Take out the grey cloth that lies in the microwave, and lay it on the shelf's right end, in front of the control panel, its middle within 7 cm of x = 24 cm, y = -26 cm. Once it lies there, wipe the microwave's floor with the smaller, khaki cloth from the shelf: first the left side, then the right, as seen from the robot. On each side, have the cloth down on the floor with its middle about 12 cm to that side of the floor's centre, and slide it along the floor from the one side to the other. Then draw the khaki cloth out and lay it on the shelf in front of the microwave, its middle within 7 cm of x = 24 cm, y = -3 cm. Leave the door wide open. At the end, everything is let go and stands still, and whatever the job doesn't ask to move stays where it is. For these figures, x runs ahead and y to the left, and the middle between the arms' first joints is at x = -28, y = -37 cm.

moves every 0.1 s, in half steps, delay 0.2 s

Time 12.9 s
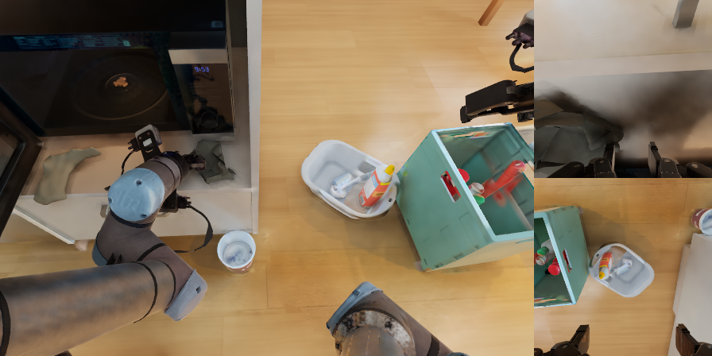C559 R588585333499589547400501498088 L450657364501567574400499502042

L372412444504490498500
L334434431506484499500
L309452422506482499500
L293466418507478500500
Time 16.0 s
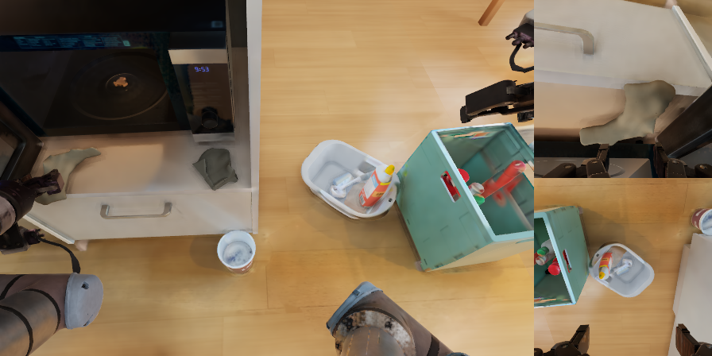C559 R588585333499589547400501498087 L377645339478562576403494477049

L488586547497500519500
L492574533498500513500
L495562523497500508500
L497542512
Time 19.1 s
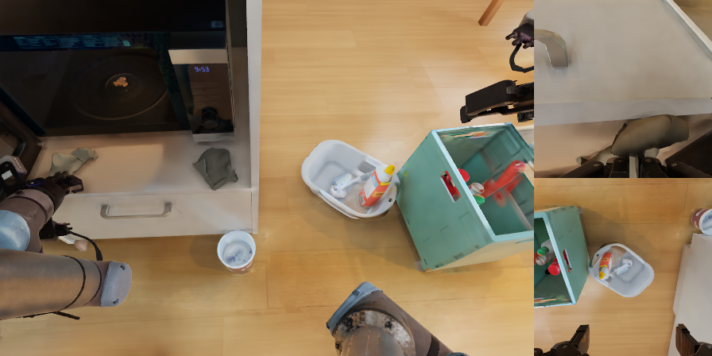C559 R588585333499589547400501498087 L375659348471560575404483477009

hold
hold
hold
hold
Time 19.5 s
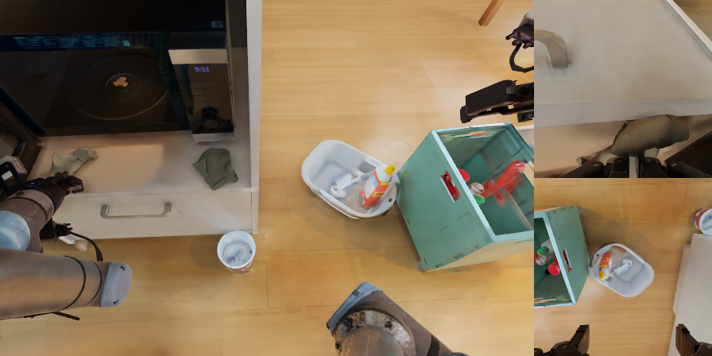C559 R588585333499589547400501498087 L375660348471560575404483477009

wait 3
L500490500499500497492
L500476500
L500442500499500490492
L499410504502500487492
L493382524508494484492
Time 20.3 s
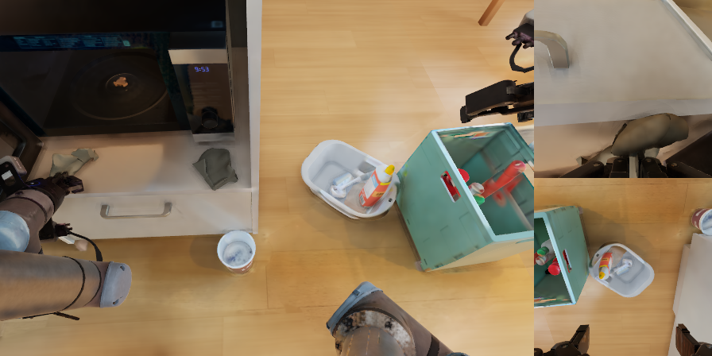C559 R588585333499589547400501498087 L375658348472561574404483477009

L490364544512490482492
L480360581523480484492
L472362611529472485492
L466380643533466490492
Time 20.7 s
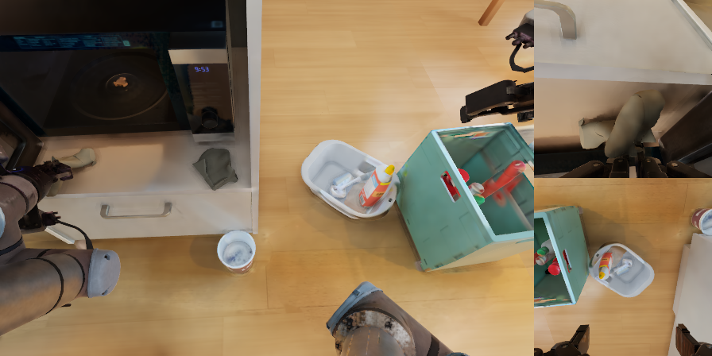C559 R588585333499589547400501498087 L375645351474560576404491475009

L463398665534464496492
L464436682531466501492
L464468692528470504492
L466494696523474505492
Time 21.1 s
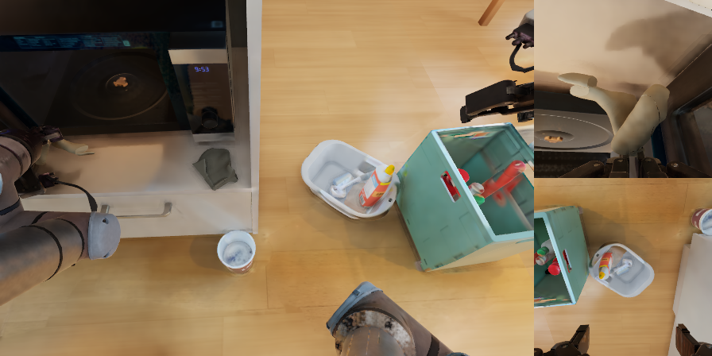C559 R588585333499589547400501498087 L370631368465551579408498461009

L470512698518478505492
L471522696514482504492
L475524694509486504492
L487534676503494499492
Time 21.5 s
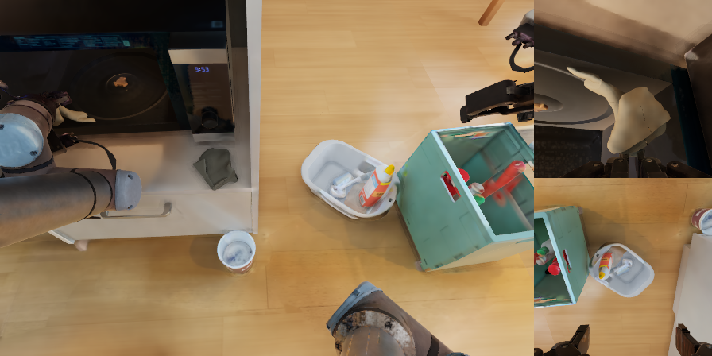C559 R588585333499589547400501498087 L366630392456543579413500451009

L497542656497500498492
L509550624492508494492
L521556598488512492492
L524554573487514494492
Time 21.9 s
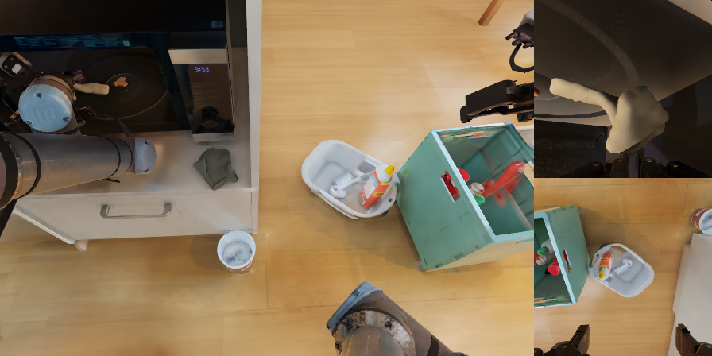C559 R588585333499589547400501498087 L365635412454542578414500449009

L525548557489514495492
L518536538492510497492
L511524524495508497492
L506514513
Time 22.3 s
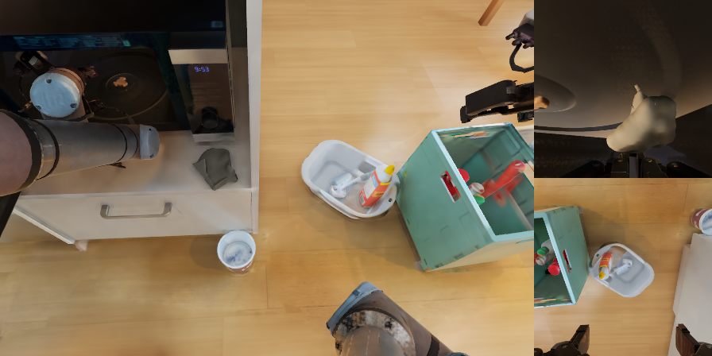C559 R588585333499589547400501498087 L368641421460547579411500454009

L501512506
L499508502
L500508500
L498506499
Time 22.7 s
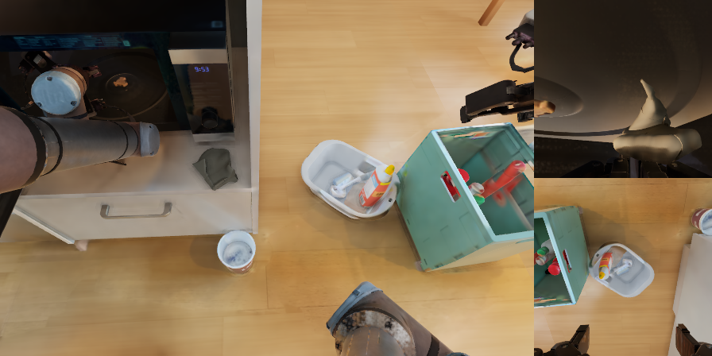C559 R588585333499589547400501498087 L369641423462548579410501456009

L498506499
L503506488497504501492
L508506477497508501492
L522506445496520499492
L532504418494530498492
L551504397492542497492
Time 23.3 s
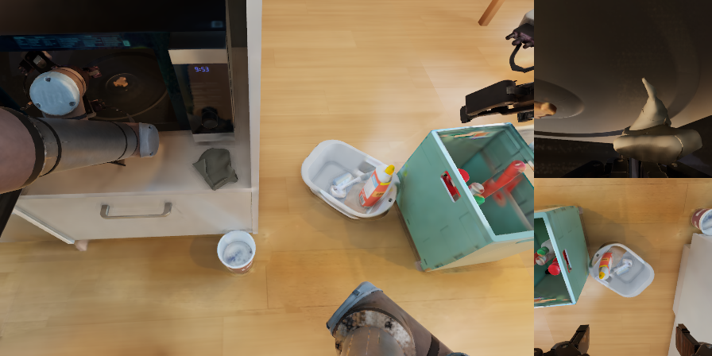C559 R588585333499589547400501498087 L370642421464548580409501458009

L564504384491548499492
L586502391491552499492
L606502402493552500492
L624500428496550499492
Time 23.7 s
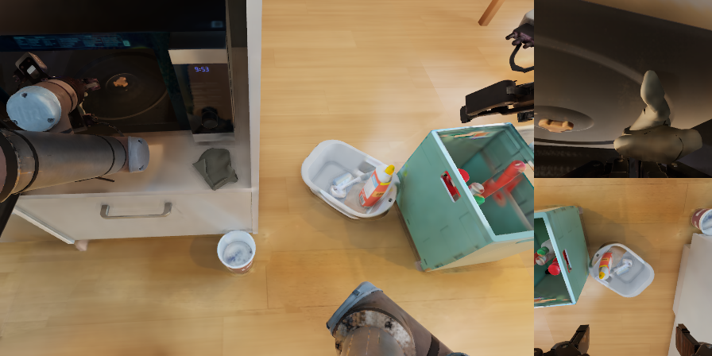C559 R588585333499589547400501498087 L376642409478551583403500475009

L636500451497546501492
L646500474498542499492
L649500488500538500492
L649498503500536500492
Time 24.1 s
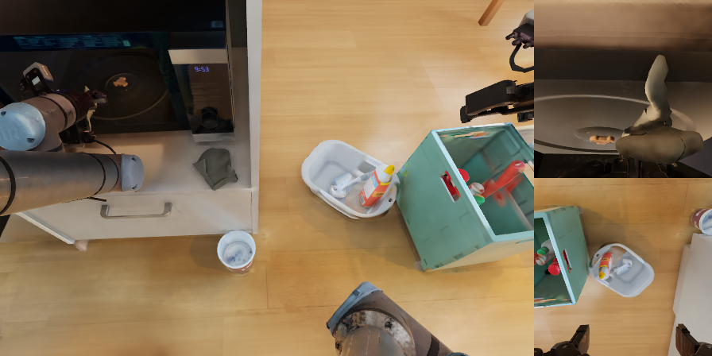C559 R588585333499589547400501498087 L391642401495553585400500494009

L650498513500536500492
L640498535503536499492
L632498554503536499492
L608498579506534499492
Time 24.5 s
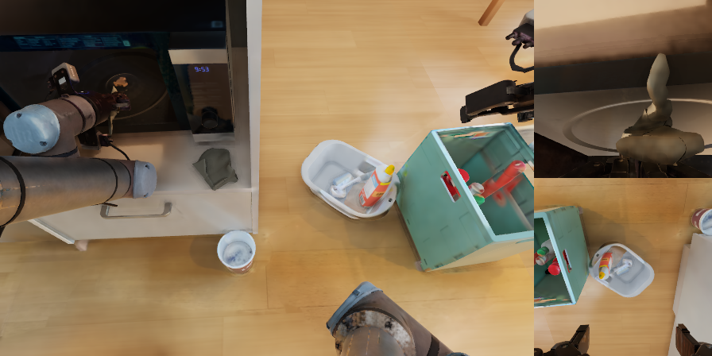C559 R588585333499589547400501498087 L409642402508553585400500510009

L588500599506532499492
L565500612506528499492
L549500621506526499492
L533500606506520499492
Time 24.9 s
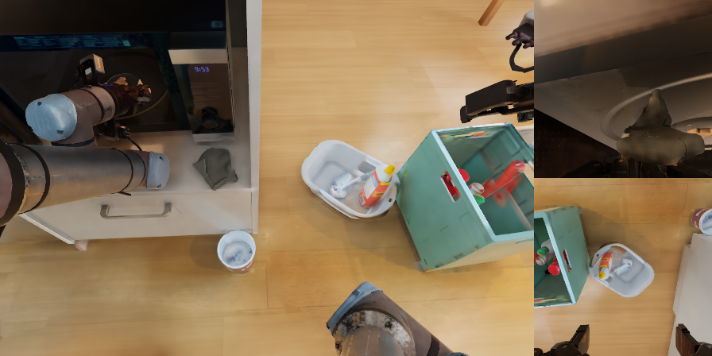C559 R588585333499589547400501498087 L421642412520551584403500523009

L520500590506516499492
L512500561503510499492
L506500538503506499492
L503502521
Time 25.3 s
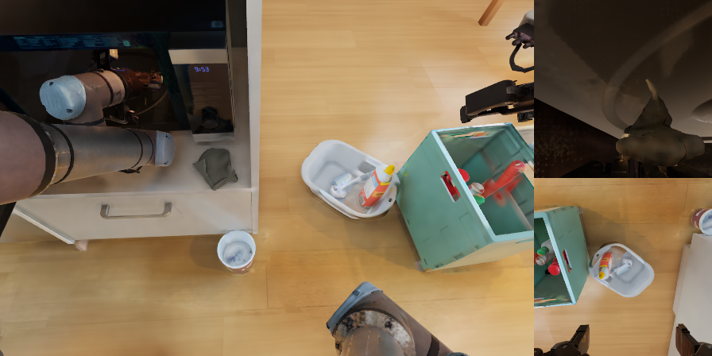C559 R588585333499589547400501498087 L426642424527549583405500531009

L499502512
L498502506
hold
hold
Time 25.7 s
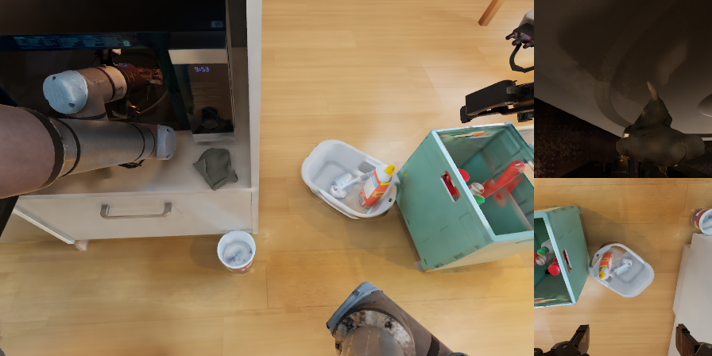C559 R588585333499589547400501498087 L426642426529548583405500533009

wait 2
L497490491503498499492
L494480484504496498492
L482460455509488497492
L471440428512482496492
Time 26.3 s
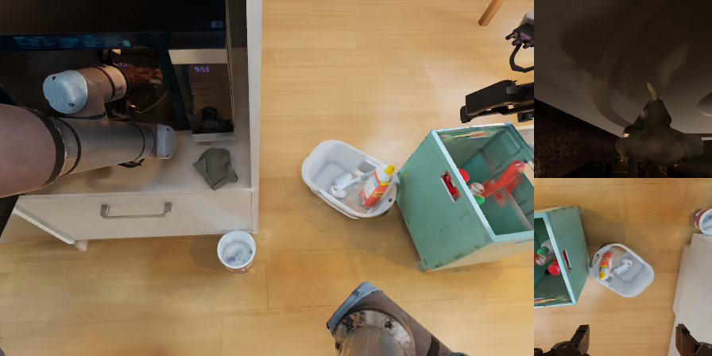C559 R588585333499589547400501498087 L426642426529548583405500533009

L451438389512474496492
L435444359508468498492
L423456334504462498492
L414466318500460500492
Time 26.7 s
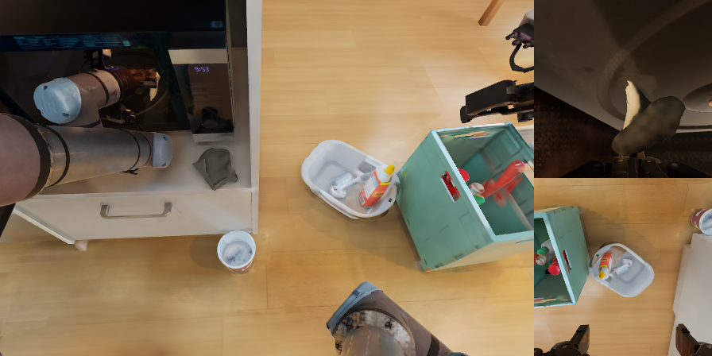C559 R588585333499589547400501498087 L421636417522544587403500525009

L415482310496462499492
L417494303490464501492
L423510301486468500492
L430524298483474501492
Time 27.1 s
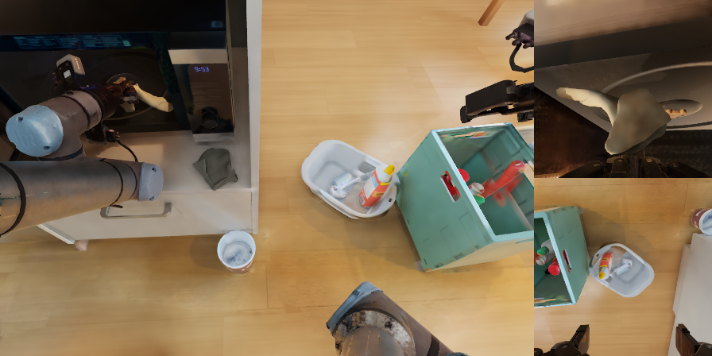C559 R588585333499589547400501498087 L412633399510544589401500511009

L448542317481478500492
L467558337481484500492
L493572376484488499492
L516584410487492498492
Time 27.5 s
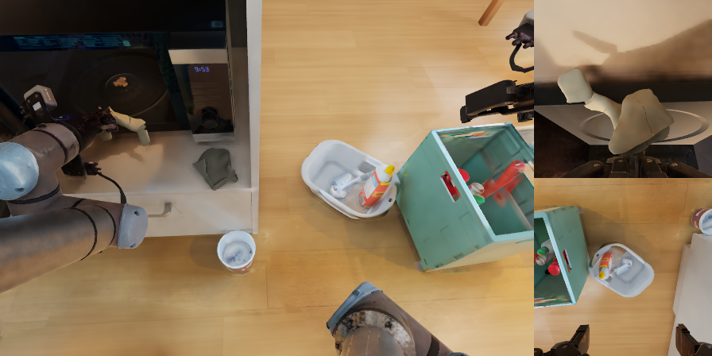C559 R588585333499589547400501498087 L403636373498551586400500498009

L531588442491496499492
L543588461493498500492
L541578474
L538568482
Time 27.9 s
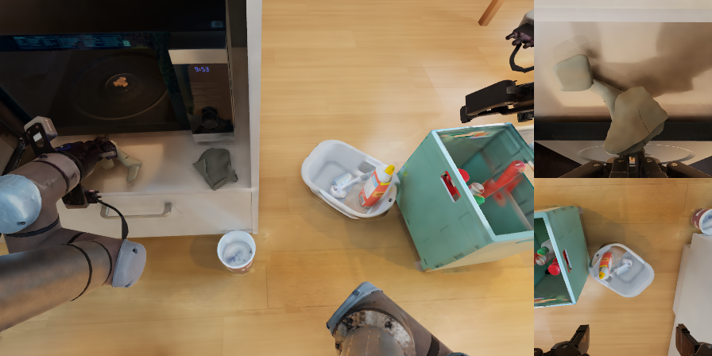C559 R588585333499589547400501498087 L405646363496556583400500495009

L527546489
L517530492
L511516495
L505508496
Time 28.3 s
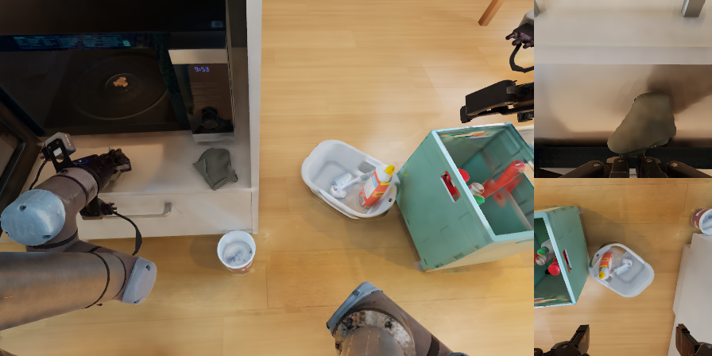C559 R588585333499589547400501498087 L409654361496557582400500495009

L504502498
hold
hold
hold
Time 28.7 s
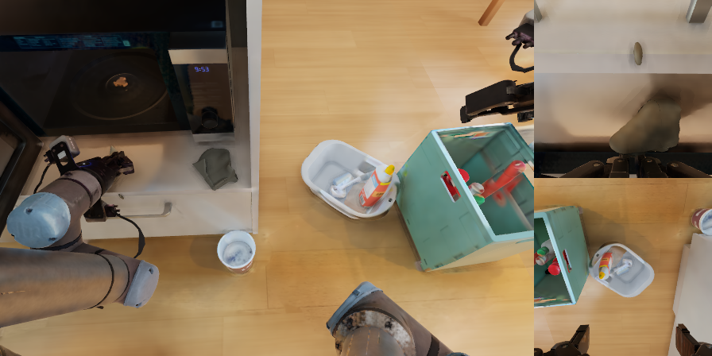C559 R588585333499589547400501498087 L409655361496557582400500495009

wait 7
L500500500500500500530
L500498500500500500530
L500486493497500501540
L503474485496500499540
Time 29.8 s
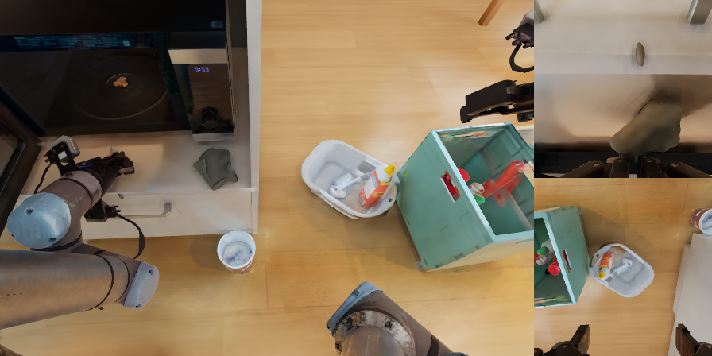C559 R588585333499589547400501498087 L410655360496557582400500495009

L508438462488500499530
L513408441482500498514
L516382424477500499500
L517366413474500500500
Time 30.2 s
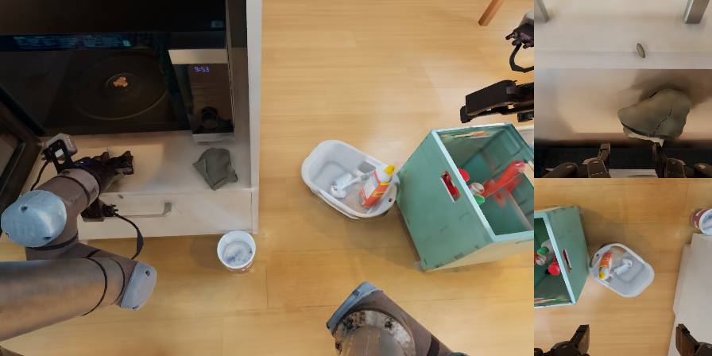C559 R588585333499589547400501498087 L410650358496559581400500495049

L514380421477500499500
L511400433481500500500
L508432452488500499500
L505460470493500500500
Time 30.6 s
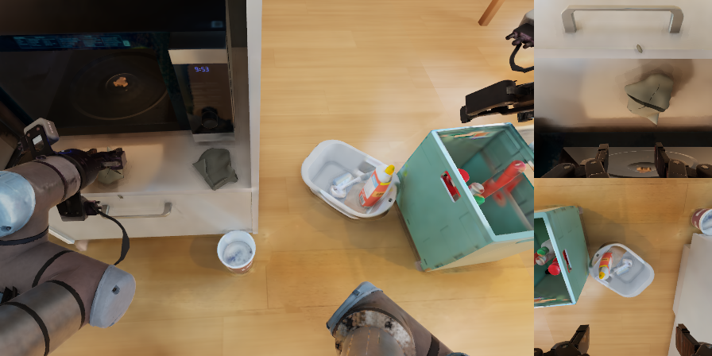C559 R588585333499589547400501498087 L412635349496567574400500495050

L503478485
L503490492
L499494497
hold
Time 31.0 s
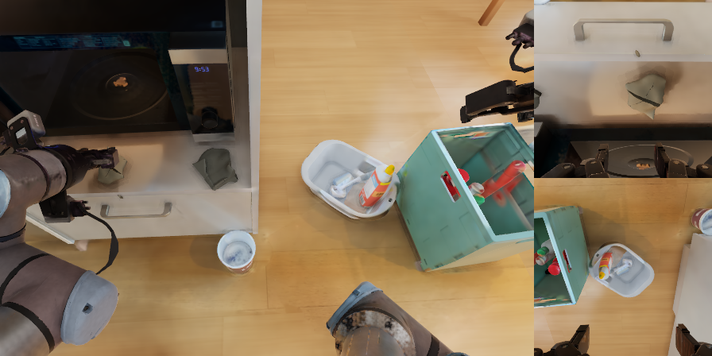C559 R588585333499589547400501498087 L413631345496569572400500495050

hold
hold
hold
hold
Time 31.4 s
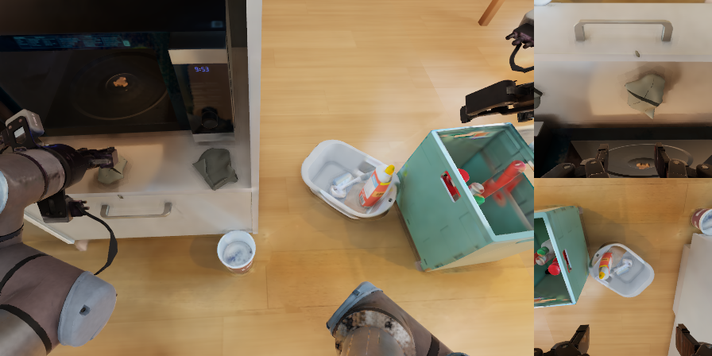C559 R588585333499589547400501498087 L413630345496569572400500495050

hold
hold
hold
hold
